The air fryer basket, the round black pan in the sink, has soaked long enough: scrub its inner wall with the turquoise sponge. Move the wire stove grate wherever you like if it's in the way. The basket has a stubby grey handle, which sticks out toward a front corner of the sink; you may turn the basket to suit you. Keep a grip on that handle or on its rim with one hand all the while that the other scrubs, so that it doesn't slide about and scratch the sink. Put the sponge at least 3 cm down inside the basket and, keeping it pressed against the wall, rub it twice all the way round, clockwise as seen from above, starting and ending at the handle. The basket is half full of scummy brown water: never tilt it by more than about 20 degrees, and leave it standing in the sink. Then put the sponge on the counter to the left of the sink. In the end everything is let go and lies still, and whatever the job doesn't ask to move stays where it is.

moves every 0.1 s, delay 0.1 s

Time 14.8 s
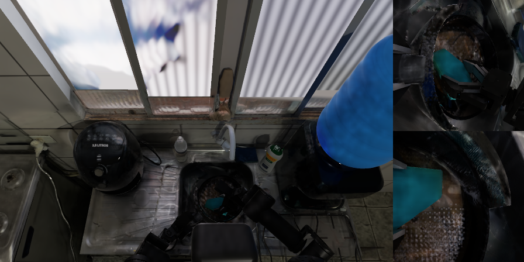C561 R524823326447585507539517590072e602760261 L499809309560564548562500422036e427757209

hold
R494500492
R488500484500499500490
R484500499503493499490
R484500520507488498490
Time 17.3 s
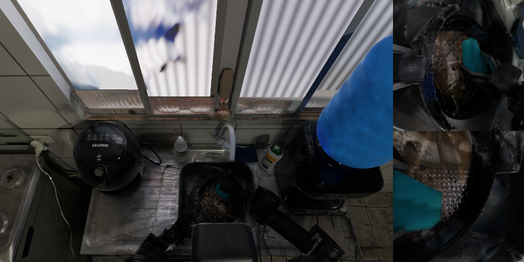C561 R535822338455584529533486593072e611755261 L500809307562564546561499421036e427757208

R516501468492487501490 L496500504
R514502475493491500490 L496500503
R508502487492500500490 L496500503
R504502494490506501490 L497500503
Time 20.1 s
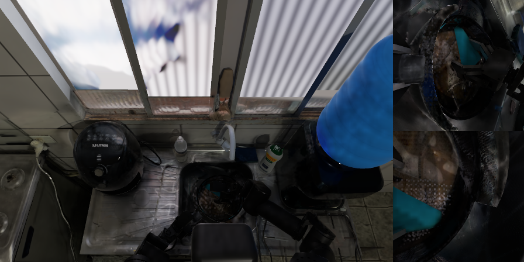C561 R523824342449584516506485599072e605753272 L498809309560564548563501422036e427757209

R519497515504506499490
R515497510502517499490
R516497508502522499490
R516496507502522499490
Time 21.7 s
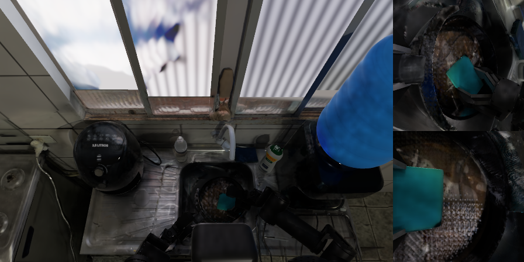C561 R538822326449585508522504597072e617750261 L500809307561564547561499421036e427757208

R478501475488484501490 L498500502
R475502472488484500490 L498500502
R484501483493490500490 L498500502
R489500493497505500490 L499500502
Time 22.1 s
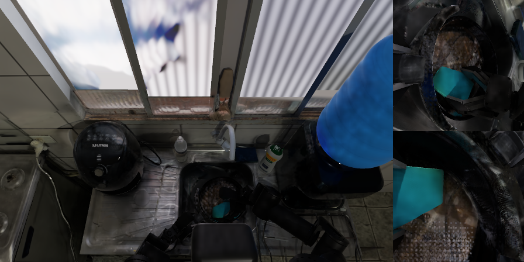C561 R530823318448585486503518598072e613751267 L499809308561564547561499421036e427757208

R490500497498516500490
R487499495498519501490
R486499495499519501490
R486499496499519502490
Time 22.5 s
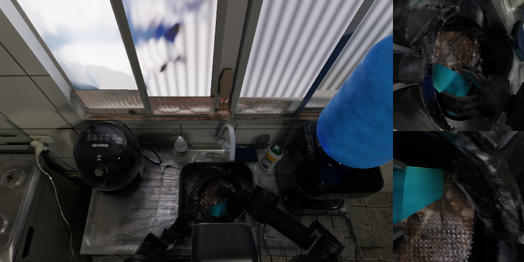C561 R527823319448585497524518595072e609755264 L499809308561564547562499421036e427757208

R486499496498519502490
R484499509501507501490
R479498521504494500490
R480498531506489498490
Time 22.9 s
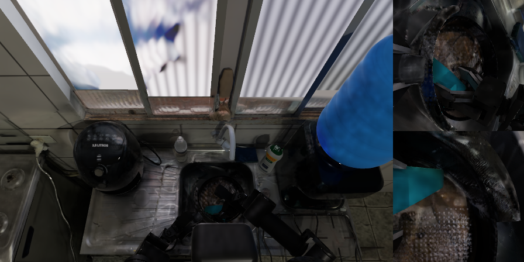C561 R522824321448585507540517590072e603760259 L498809309560564548562500422036e427757209

R485496524505492499490 L503500496
R503475514502496500490 L503500496
R519456509 L503500497
R511441510 L503500497
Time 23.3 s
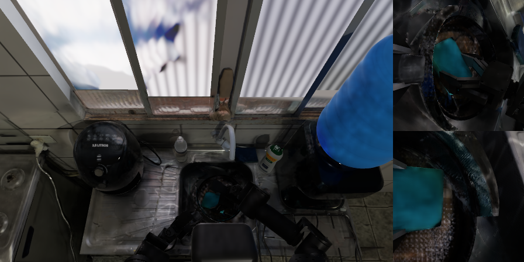C561 R521819328449586505531514594072e602757269 L498809309559564549563501422036e427757209

R499438508 L502500498
R492459504
R496483505
R500498501
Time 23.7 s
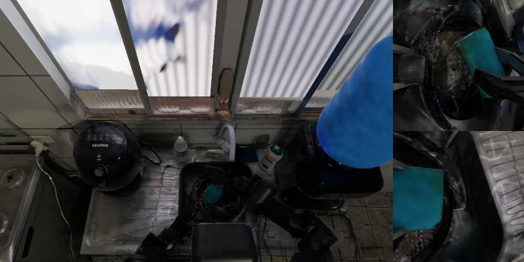C561 R521801330448585506531512594072e604753274 L498809309560564548562501422036e427757209

hold
R494497500501499501490 L500500499500500500529
R488495500502498502490 L500500500500500500529
R485494501503498503490 L499500500500500501525
R485494501503498503490 L498500502500500501509
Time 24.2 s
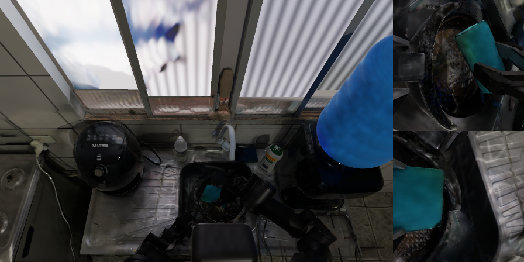C561 R519799331447584507530512595072e603754274 L499809308561564547562499421058e427757208

R485495500503498502490 L498500502
R484495500503497502490 L498500502
R484495500502497503490
R487495501502498502490
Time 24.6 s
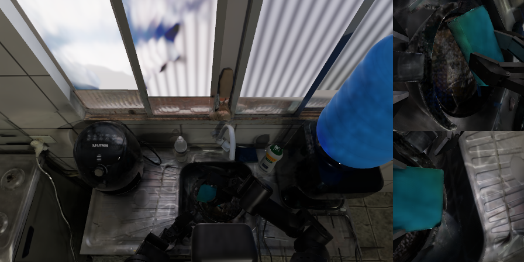C561 R512797331443582508526509596072e601755275 L499808308561564547562500421063e427757209

R488497501502499501490
R486497501502498502490
R485497501502498502490
R486498501503498502490
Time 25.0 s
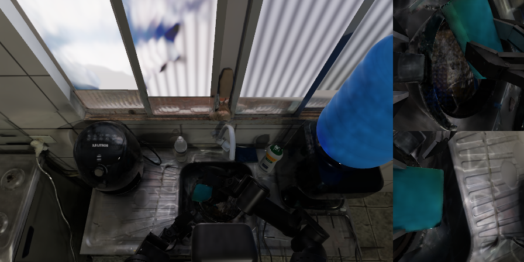C561 R508796331441581508524507597072e598755276 L499808308560564547562500421063e427757209

R484497501503498502490
R485498500502498502490
R485497501502498502490
R488498501
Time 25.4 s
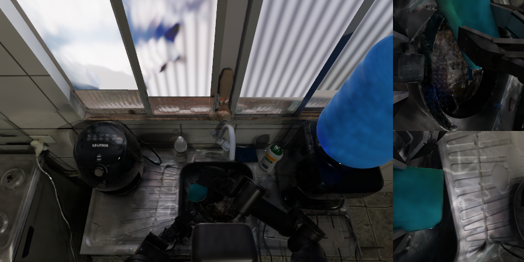C561 R502795331439578509521505598072e595756277 L499808308560564547562500421063e427757209

R487498501501499501490 L499498499
R485499501 L497495497
R485500501501499501490 L496493496
R485500501 L497494495
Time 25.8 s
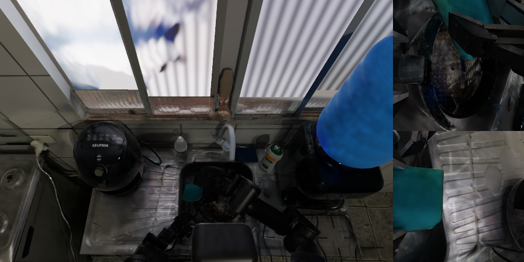C561 R496794332437577509520504598072e592756278 L498807308560564547562500421063e426757208

R485501501 L497494496
R484500501501499500490 L497494496
R485500501e491498507 L496493496
R487500501501500501490 L497494495
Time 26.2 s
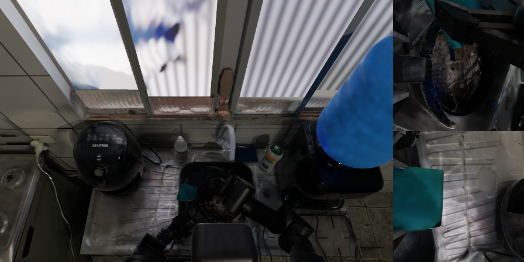C561 R489794332437577510519503598072e587757280 L496804307560564547562500421063e425755207

R487500501 L497494495
R485501500501499501490 L498494495
R484501500 L497494496
R485500501 L497494496
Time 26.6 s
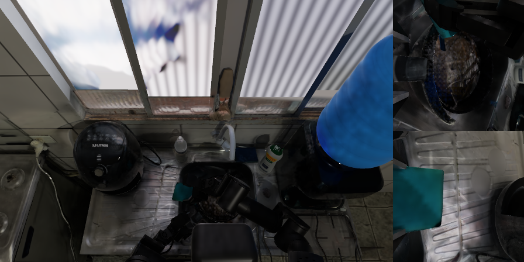C561 R485794332436576510518503598072e584757281 L495802306560564548562500421063e424754206

R485500501 L497494495
R485501501501499500490e492496507 L497494495
R485501501e493496508 L497494495
R487500502 L497494496
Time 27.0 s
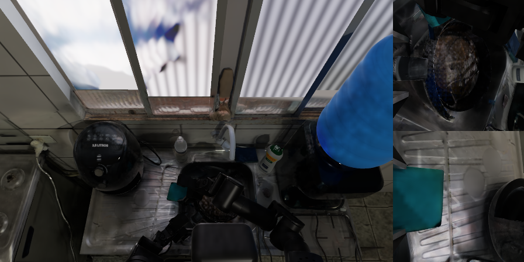C561 R479794333436576510518502598072e579756283 L493799305560564548562500421063e423753204

R486501501501499501490 L497494496
R486502500 L497494496
R486503500 L497494495
R485502501501500501490 L497494495
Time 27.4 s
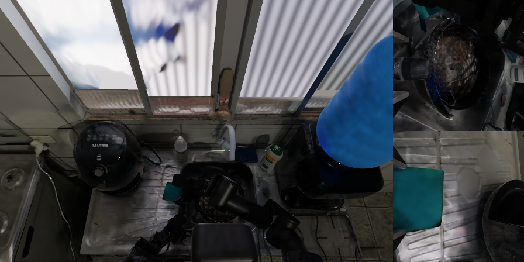C561 R473795333435575510517501599072e576756285 L492797304560564548562500421063e422751203

R484502501 L497494495
R485503500501499501490e492495507 L497493495
R484503500e493493509 L497493495
R489502502 L497495496
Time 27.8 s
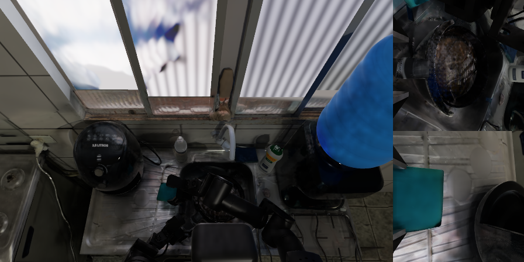C561 R467796333434574510516501599072e571755286 L490794302560564548562500421063e421749201

R489504501 L499498497
R488507500
R487509501
R487509501
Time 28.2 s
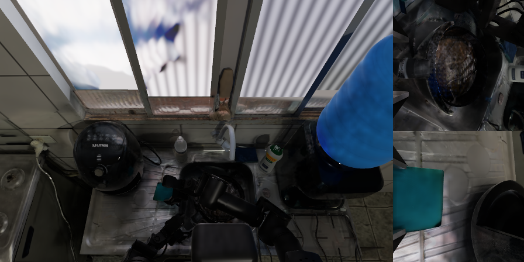C561 R463798334434574510516500599072e568754287 L490793302560564548562500421063e421748200

R487509500e492495506
R488509500e493494507
R489508502
R490507501
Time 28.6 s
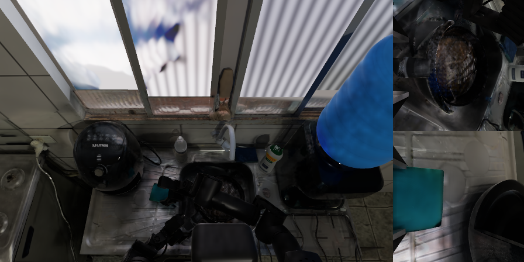C561 R458801334434574511516500599072e565753289 L490793301560564547562500421063e421748200

R493509500
R495511501 Le505501497
R498510500e500496504 Le505501497
R499508499e502496506
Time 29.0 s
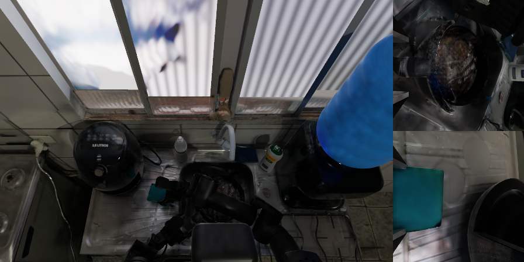C561 R455805334434574510516500599072e562753289 L490793301560565547562500421063e421748200

R501505502501500499527
R502503502501500499527
R501501500500500500523
R501501500500500500507
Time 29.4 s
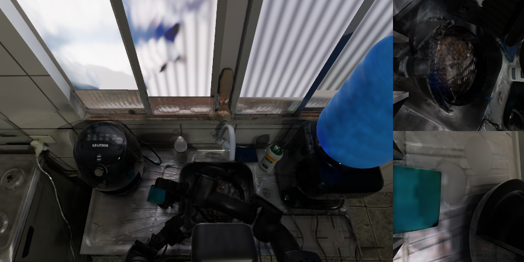C561 R455806334434574511516500599094e562752290 L490793301560564547562500421063e422749200

hold
hold
hold
R502495500
R505489499
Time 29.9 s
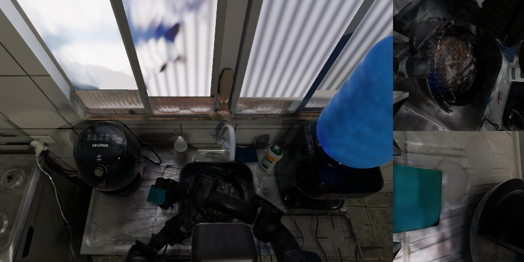C561 R455806334434574511516500599098e563752290 L490793301560564547562500421063e422749200

R506486499
R506485501
R505487501e508493508
R505488502e508493509
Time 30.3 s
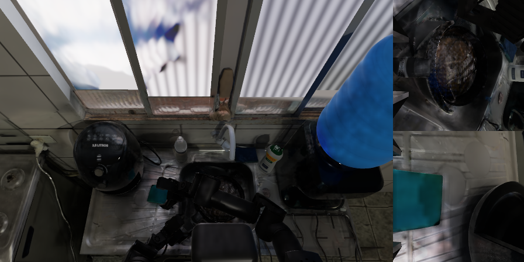C561 R457801333434574510516500599098e565751291 L490793301560564547562500421063e422749200

R505490503
R504492500
R503492500
R503492501
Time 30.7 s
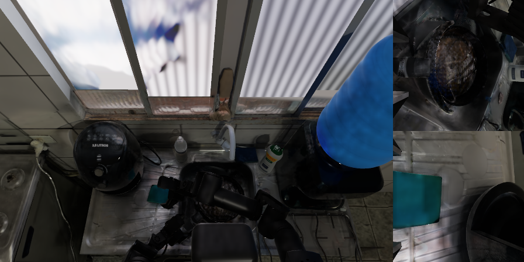C561 R459798333434574510515500599098e568749293 L490793301560564547562500421063e422749200

R503492501
R503492501e506493507
R503493501e506492508
R503494503
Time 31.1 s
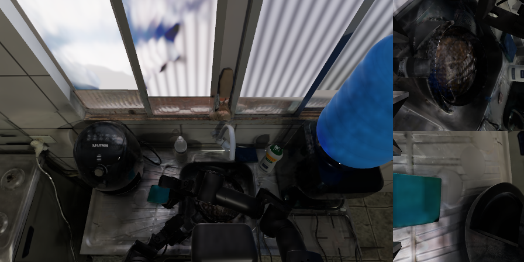C561 R460796333434574510516501599098e569748294 L490793301560564547562500421063e422749200

R502495500 Le505501497
R502495499 Le506501497
R502495500
R502494501
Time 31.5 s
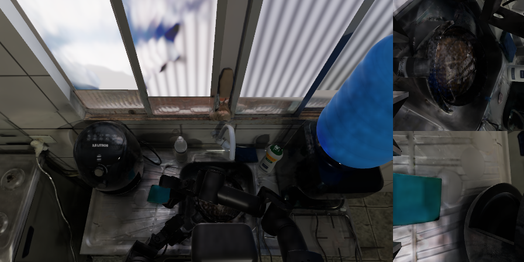C561 R461794333434574510515500599098e571747295 L490793301560564547562500421063e423749199

R502494501
R502493501e504493506
R502493501e505492507
R503494502
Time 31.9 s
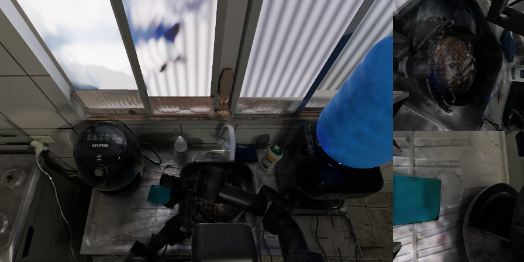C561 R462792333434574510516500599098e571746296 L490793301560564547562500421063e423749199

R501497501
R501499500
hold
hold
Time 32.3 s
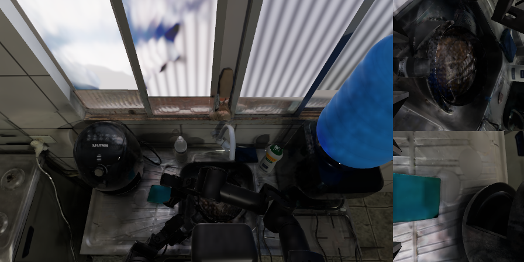C561 R462791333434574511516500599098e572745297 L490793301560564547562500421063e423749199

hold
hold
hold
hold
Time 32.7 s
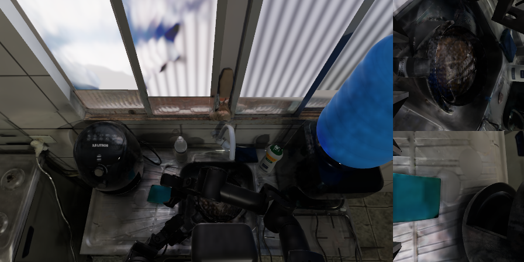C561 R462791333434574511516500599098e572745297 L490793301560564547562500421063e423749199

hold
hold
hold
hold
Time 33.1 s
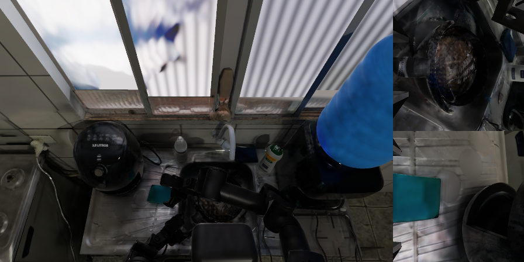C561 R462791333434574511516500599098e572745297 L490793301560564547562500421063e423749199

hold
hold
hold
hold
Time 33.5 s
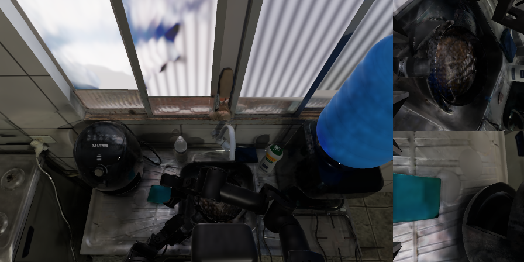C561 R462791333434574511516500599098e572745297 L490793301560564547562500421063e423749199

done
